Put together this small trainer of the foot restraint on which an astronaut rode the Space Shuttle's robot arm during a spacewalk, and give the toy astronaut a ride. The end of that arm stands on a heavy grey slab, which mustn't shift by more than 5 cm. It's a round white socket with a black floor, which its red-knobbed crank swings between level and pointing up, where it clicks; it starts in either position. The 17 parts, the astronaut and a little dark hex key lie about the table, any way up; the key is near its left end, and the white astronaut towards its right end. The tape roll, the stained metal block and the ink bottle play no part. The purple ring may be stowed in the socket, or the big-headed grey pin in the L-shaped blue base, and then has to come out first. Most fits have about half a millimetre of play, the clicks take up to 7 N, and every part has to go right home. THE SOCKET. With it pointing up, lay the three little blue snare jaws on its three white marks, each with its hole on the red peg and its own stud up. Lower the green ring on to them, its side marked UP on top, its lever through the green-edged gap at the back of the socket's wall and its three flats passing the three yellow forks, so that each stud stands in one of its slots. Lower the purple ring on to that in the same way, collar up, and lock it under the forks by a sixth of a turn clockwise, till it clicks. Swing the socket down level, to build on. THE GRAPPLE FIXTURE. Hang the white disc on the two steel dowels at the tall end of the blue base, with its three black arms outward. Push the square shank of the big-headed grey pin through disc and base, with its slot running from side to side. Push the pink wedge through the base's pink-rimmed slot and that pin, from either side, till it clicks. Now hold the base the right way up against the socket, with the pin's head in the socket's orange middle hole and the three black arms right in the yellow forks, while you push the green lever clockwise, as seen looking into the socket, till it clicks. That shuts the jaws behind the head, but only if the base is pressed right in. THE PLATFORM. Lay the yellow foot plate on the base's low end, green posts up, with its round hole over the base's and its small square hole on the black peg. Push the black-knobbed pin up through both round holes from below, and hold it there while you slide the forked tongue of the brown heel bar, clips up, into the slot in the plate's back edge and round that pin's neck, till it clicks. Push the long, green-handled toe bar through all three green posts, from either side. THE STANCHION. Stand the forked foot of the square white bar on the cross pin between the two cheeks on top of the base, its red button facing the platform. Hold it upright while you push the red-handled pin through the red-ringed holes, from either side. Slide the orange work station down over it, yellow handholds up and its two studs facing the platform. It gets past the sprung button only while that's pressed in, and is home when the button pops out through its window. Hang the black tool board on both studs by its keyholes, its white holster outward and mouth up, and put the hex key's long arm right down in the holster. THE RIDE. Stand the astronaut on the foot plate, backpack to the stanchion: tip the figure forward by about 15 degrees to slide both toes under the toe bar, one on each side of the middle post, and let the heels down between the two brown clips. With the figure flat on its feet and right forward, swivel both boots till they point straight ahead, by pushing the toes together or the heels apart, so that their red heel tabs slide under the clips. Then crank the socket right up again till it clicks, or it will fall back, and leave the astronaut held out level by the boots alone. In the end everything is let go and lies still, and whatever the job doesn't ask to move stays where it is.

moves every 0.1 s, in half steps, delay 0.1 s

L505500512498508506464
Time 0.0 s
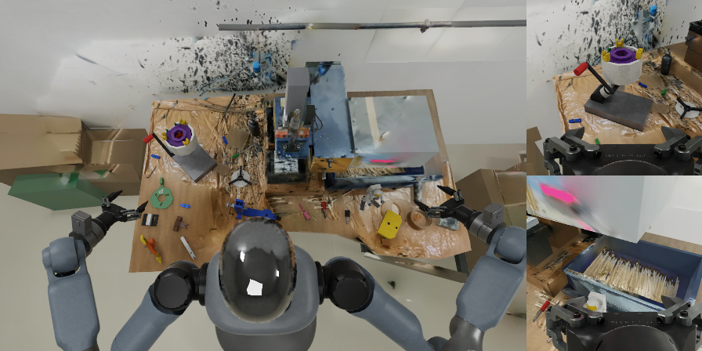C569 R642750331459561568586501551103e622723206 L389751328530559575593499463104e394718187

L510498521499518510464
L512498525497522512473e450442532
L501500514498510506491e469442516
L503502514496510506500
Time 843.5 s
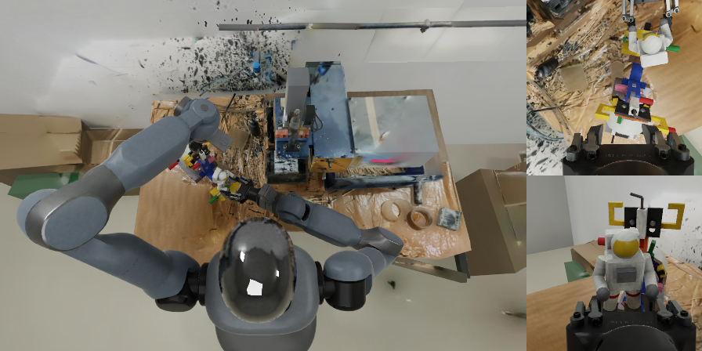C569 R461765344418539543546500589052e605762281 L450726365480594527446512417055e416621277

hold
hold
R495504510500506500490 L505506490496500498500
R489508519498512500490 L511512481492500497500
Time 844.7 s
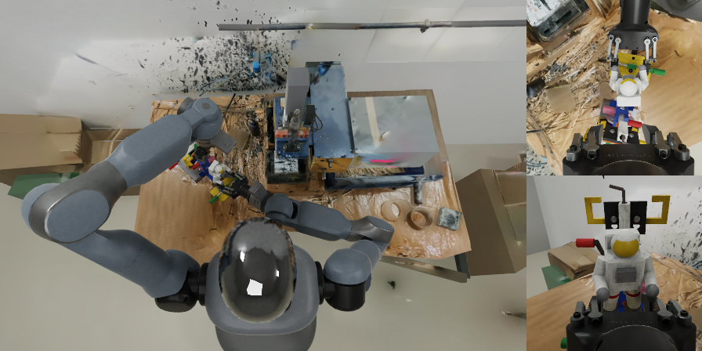C569 R457768352425540553559502581052e600761291 L454731357485598514447504415055e415622280

Re512474525 L503518490496500498500
Re515468533 L503516492e510496503
R500498504 L503516492496500498500e512496503
L502512494
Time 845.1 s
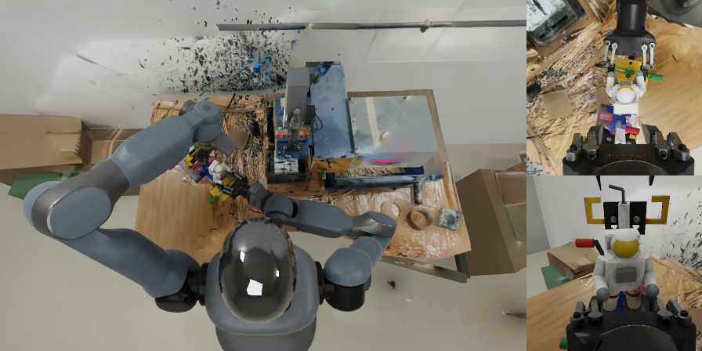C569 R457768352425540553559502581052e601757296 L456734355486598511447502415055e416622281

Re512472525 L500510496
Re515464533 L500510496498500500500
R504500504 L502512494
L502510494496498500500
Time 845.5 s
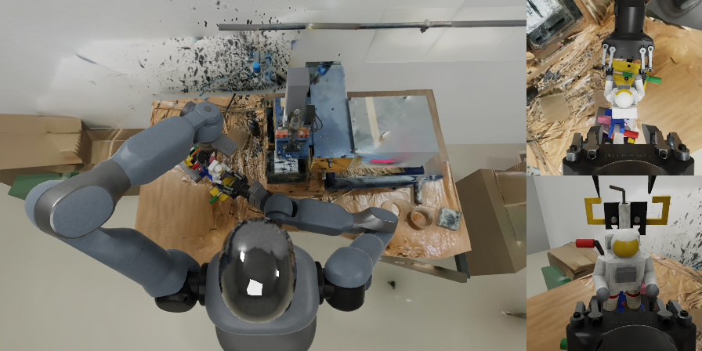C569 R457768352425539553559502581052e602754298 L456736354486599510447502415055e417622282

L502510494
Re510468527 L500510496498500498500
Re510466529 L500510496
L500510496
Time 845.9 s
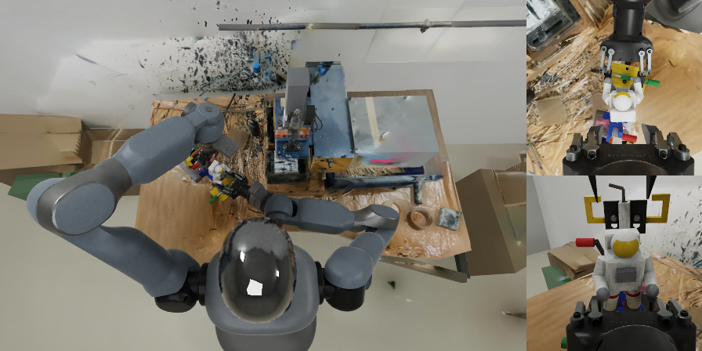C569 R457768352425540553559502581052e603752300 L456737354487599509448501415055e417623283

L502510496498500500500
L502510496
Re506476520 L502510496496500500500
Re506474522 L502506496
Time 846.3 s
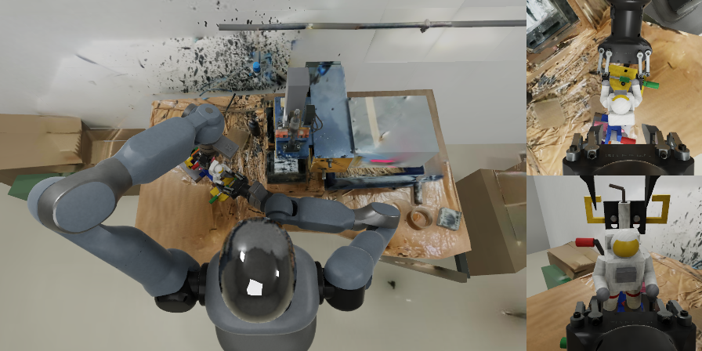C569 R457769352425540553559503581052e603750302 L457739353487599507447499415055e417623284

hold
hold
hold
hold
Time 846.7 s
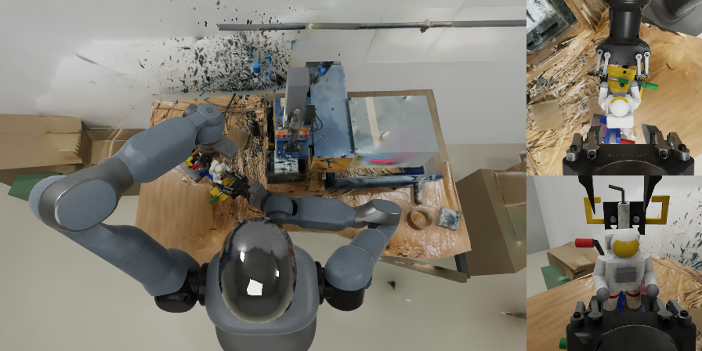C569 R457768352425540553559502581052e604748304 L457740352487599506447499415055e417623284

hold
hold
hold
hold
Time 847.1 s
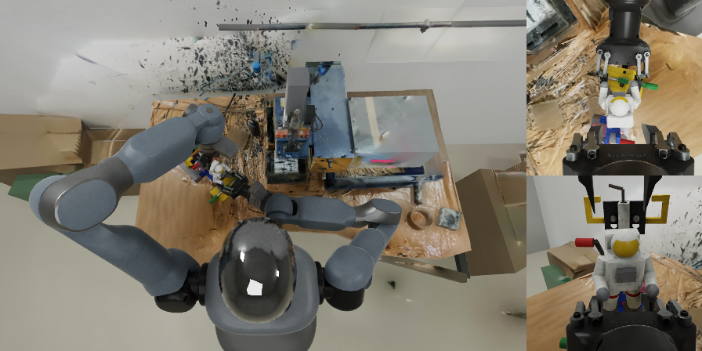C569 R457768352425540553559502581052e604748304 L457740352487599506447499415055e417624285

hold
L498510502500500498500
L496518504498498496500
L492524505
L494520506498500496500
L494516506
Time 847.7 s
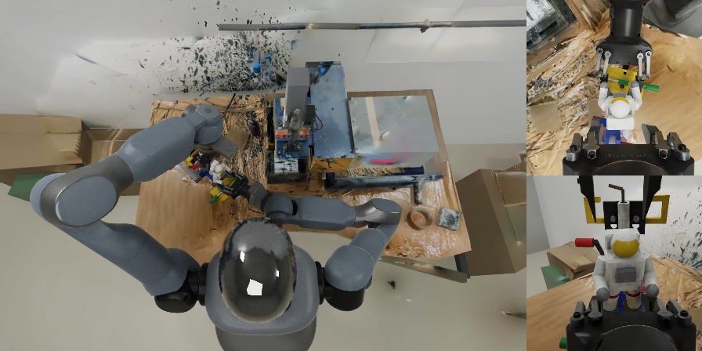C569 R457768352425540553559502581052e604748304 L456743353489599505448499415055e416625286

L494512504
L496512504
L498514502
L496514500
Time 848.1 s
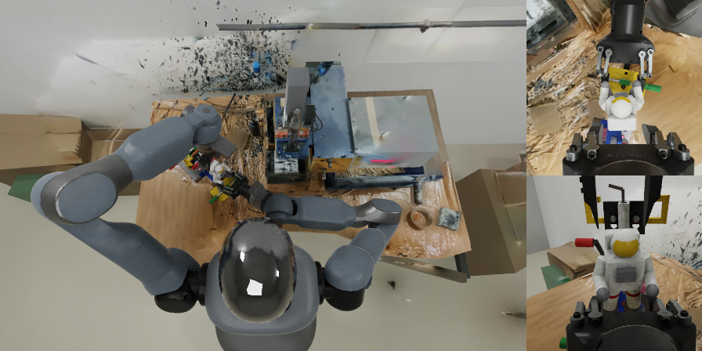C569 R457768352425540553559502581052e604748304 L456745354490599505448499415055e415626287

L496514500
L496514502
L496512500
L496512500
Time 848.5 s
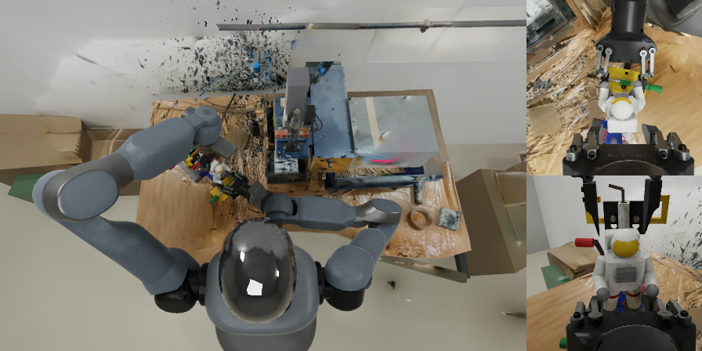C569 R457768352425540553559502581052e604748304 L456747354490599505448499415055e415626289

L496512500
L496514500
L498510500
L498510500
